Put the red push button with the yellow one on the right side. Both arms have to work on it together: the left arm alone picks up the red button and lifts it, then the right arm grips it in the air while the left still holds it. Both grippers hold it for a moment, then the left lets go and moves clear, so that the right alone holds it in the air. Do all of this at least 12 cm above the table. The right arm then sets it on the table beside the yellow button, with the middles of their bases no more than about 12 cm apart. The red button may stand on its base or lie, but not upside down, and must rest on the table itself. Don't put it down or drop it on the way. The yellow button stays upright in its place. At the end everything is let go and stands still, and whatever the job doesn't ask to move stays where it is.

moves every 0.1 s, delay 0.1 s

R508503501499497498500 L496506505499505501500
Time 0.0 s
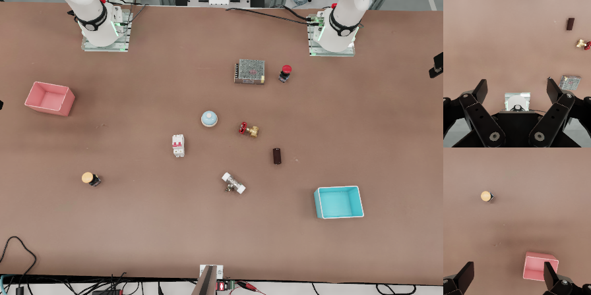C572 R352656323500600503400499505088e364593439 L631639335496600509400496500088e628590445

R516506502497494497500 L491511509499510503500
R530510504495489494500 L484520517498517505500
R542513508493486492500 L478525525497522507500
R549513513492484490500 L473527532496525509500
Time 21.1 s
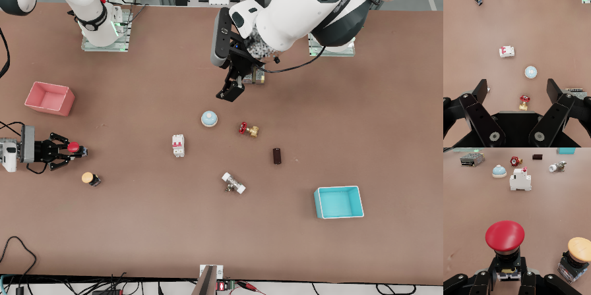C572 R370743321581557517518504402031e353629395 L498658342454588504508500600088e603597434

R497519480496504498490
R498512481496504498490
R499510481496504498490
R499508480496504498490
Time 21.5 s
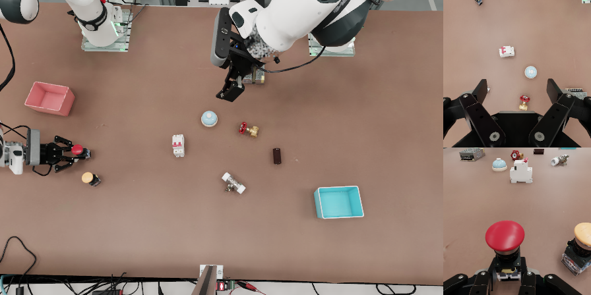C572 R370750321581556517518504402031e352634393 L498658342454589504508500600088e603597434

R499508480496505498490
R499507480496505498490
R499506481496505498490
R499506482496504498490
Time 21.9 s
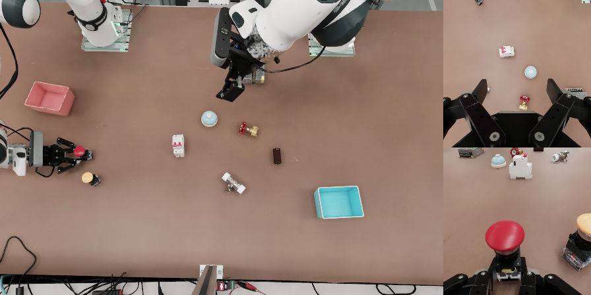C572 R370754320581556517518504402031e352636392 L498658342454589504508500600088e603597434

R499505482496504498490
R499505481495504498490e490507499
R499502481495504499490e490505500
R498500482496504499490
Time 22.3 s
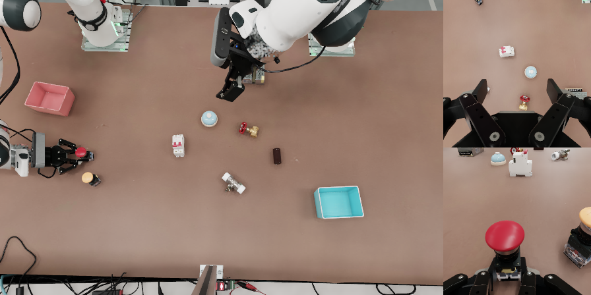C572 R370756320581556516518503402031e351638391 L498658342454589504508500600088e603597434

R496500485497504500490
R496501487497503500490
R496501487497503501490
R496501487497502501490
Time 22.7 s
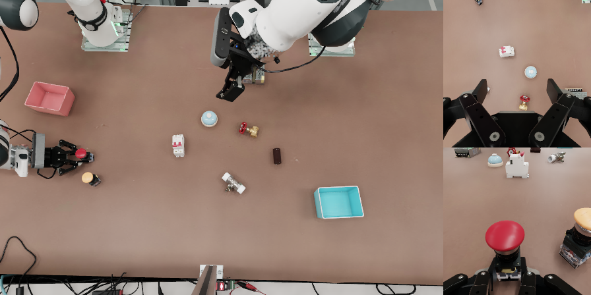C572 R371756319582555515516502401032e350638391 L498658342454589504508500600088e603597434

R496501488498502501490
R497501491
R498501494
R499501495
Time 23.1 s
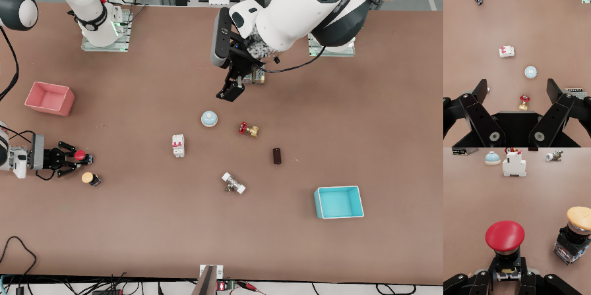C572 R370756317582556513516501401031e349638391 L498658342454589504508500600088e603597434

R500501497
R500501497
hold
hold
hold
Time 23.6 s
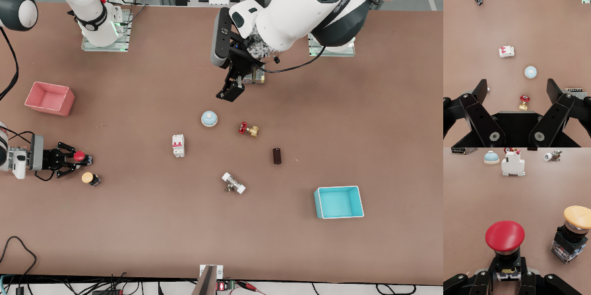C572 R370756316582556513515500401031e349639391 L498658342454589504508500600088e603597434

hold
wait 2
R501501500500501500522
R501500500500501500522
R500500501500500500522
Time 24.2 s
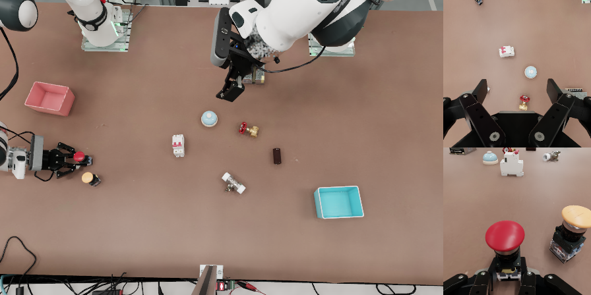C572 R369756316582556512515500401031e349639391 L498658342454589504508500600088e603597434

R500499502500500500515
R495492500
R489486498
R476472496
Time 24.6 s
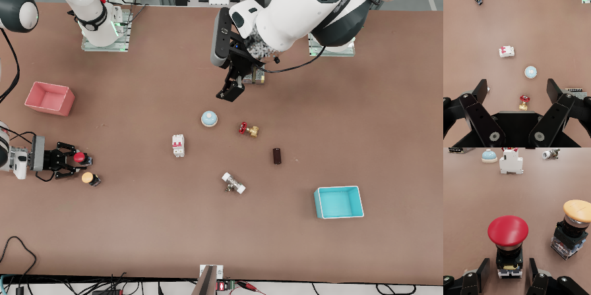C572 R369758315582556511514500401053e349640391 L498658342454589504508500600088e603597434

R465461497
R464444500
R467432503e485473518
R476423507502497500500e490464521
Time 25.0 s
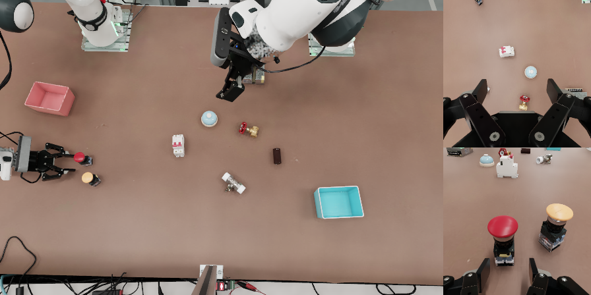C572 R361750312583555509512498401053e346638392 L498658342454589504508500600088e603597434

R483419509502497501500
R492439511502497501500
R498461513502497502500
R501481515503496502500
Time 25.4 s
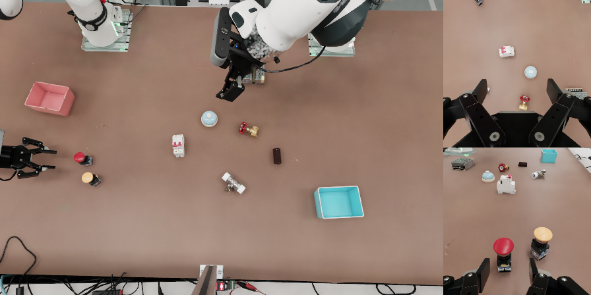C572 R355730310583555508511497401053e343632396 L498658342454589504508500600088e603597434

R502493517503496501500
R502496517503497501500
R501495516503497501500
R501494513502498501500
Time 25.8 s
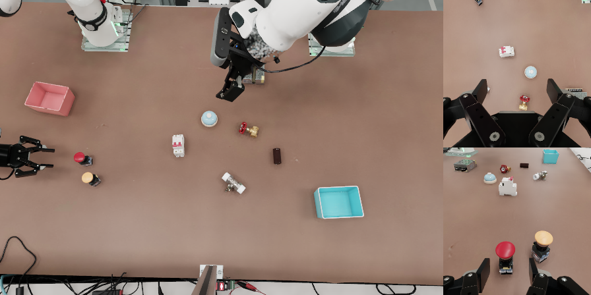C572 R355729311583555510512499401053e343630397 L498658342454589504508500600088e603597434

R501492509
R501492505
R500493503
R500497502
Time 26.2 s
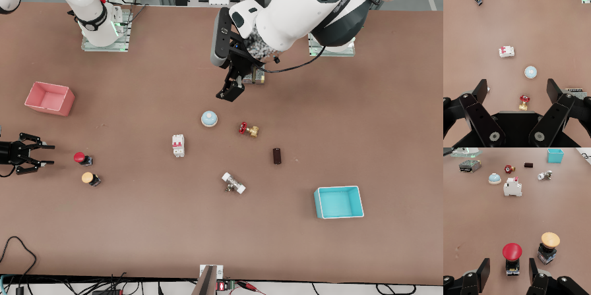C572 R356728313582556512514500401053e344629398 L498658342454589504508500600088e603597434

hold
R499503499
R499503498
R499503497
